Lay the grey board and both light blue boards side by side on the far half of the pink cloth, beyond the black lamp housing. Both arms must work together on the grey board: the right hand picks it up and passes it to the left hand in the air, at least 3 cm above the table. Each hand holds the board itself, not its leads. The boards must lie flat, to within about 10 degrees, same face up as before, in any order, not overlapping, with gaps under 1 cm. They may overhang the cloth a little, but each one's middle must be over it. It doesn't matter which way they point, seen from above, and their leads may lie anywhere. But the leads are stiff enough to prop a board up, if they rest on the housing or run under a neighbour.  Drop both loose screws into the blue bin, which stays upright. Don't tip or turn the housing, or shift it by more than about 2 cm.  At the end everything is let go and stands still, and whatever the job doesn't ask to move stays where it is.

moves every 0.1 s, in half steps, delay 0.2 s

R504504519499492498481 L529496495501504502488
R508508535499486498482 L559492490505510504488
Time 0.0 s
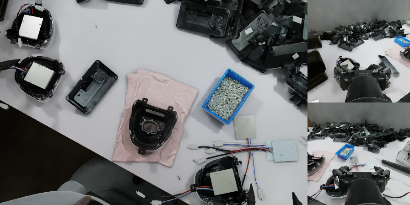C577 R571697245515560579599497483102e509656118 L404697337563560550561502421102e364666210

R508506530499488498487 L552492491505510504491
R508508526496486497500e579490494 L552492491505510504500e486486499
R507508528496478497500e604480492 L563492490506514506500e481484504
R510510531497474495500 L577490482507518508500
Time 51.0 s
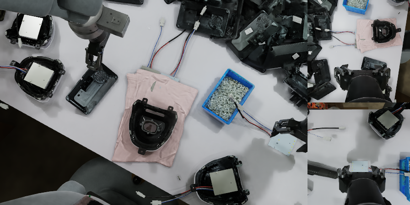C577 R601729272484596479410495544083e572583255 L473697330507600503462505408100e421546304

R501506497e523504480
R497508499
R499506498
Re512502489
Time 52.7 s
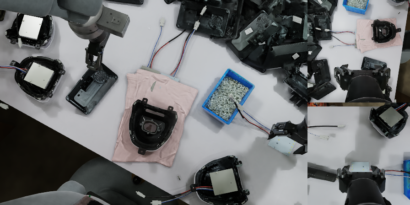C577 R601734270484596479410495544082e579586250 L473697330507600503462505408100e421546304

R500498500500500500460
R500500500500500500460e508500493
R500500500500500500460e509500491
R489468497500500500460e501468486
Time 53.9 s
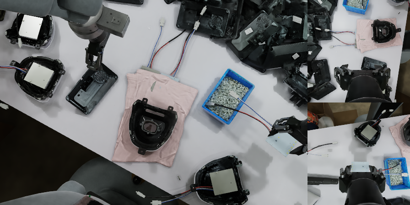C577 R590709269482597483421496561069e563563251 L473697330507600503462505408100e421546304

R422440549504534507490e530476439
R442462540504524503490
R451482532500522500490
R448488538499526498490e510504490
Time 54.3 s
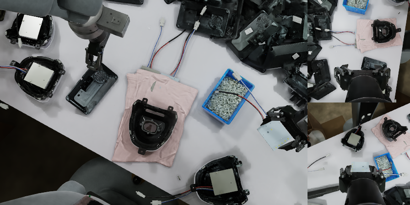C577 R578698273476596488439495579069e574556235 L473697330507600503462505408100e421546304

R455490534499522498490e530512476
R445494540502524503490
R442500544501526502490
R451500535500522500490e507512505
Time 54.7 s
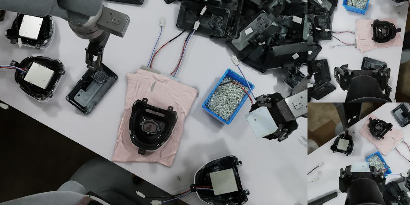C577 R568695280475597492455496589069e575556234 L473697330507600503462505408100e421546304

R452502534500522500490e514518501
R443500541502528503490
R450500537501522502490
R452504536500522500490
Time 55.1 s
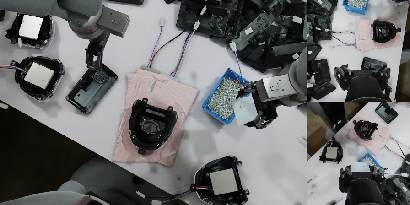C577 R557695288474597498474495596069e575558236 L473697330507600503462505408100e421546304

R446510542500526500490e511526515
R453508538500522500490e519532510
R449514536499526503490
R447522541501530502490
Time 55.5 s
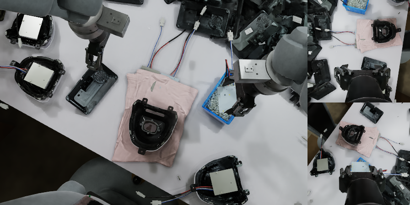C577 R546696296475597503492495600069e574561239 L473697330507600503462505408100e421546304

R458520528500520500490e509530516
R464528522500524500490e519540510
R458536528501534502490
R458544519499526503490
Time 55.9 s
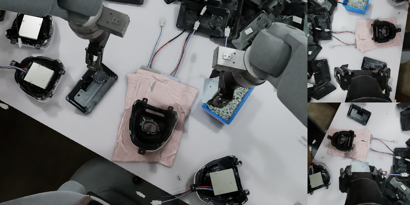C577 R537700303476597508511495599069e575567243 L473697330507600503462505408100e421546304

R464546513498516501490
R475544512500508500490e513554518
R476542511e517556514
R480538509
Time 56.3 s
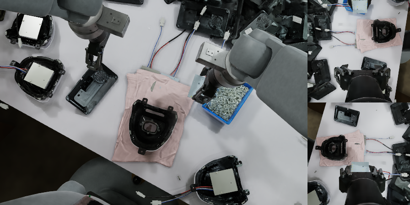C577 R529709307477597511528495596069e576574247 L473697330507600503462505408100e421546304

R484536509
R488534507
R489532504
R492528502e509536504
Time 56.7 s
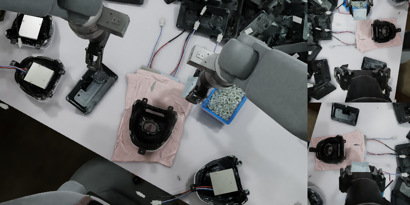C577 R526716308477597512528495596069e578583250 L473697330507600503462505408100e421546304

R493526504e512536500
R492524502
R493520504
R495518503
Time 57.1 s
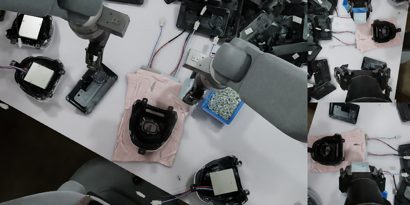C577 R524722309477597512528495596069e578589252 L473697330507600503462505408100e421546304

R495518503
R495516503
R495514503e504522500
R497510502e508518498
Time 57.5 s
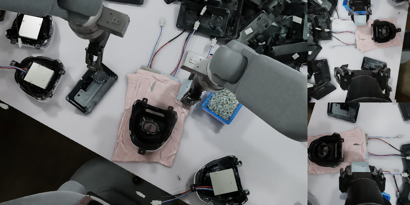C577 R523725309477597512528495596069e578592253 L473697330507600503462505408100e421546304

R496508500
R499510503
R499508503
R497506502
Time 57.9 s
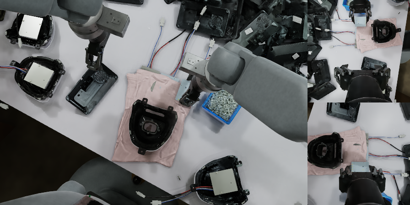C577 R523728309477597512528495596069e578595253 L473697330507600503462505408100e421546304

R497508502
R497506502
hold
hold
